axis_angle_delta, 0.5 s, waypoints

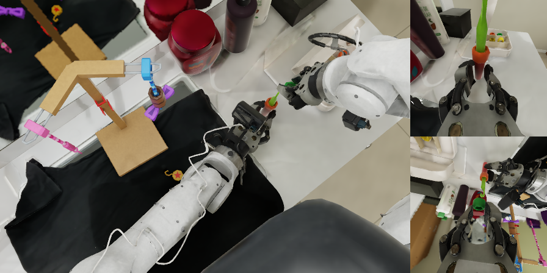R 315 -307 231, 37 4 -93, -32 95 -8, 26. L 332 -286 62, 25 -95 -19, -97 -26 2, 20. Camera 211 -7 980, 17 -13 -98, -61 -79 0

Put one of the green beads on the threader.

right position: 0.9 0.5 0.0; rotation: -0.06 -0.04 1.00 0.6; gripper: 0.0
left position: 0.0 0.0 0.0; gripper: 0.0
